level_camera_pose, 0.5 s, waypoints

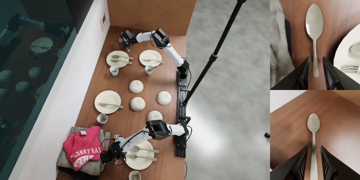R -90 1223 1265, -36 74 57, 85 0 53, 36. L -116 1222 275, -12 96 25, 99 14 -4, 36. Camera 1252, 0 85 53, 100 0 0
R477806566464574557585500553036 L471806319488596525599514496036

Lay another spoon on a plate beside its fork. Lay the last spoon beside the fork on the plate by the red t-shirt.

R477809567464574556584500554036 L471808320488596524599514496036
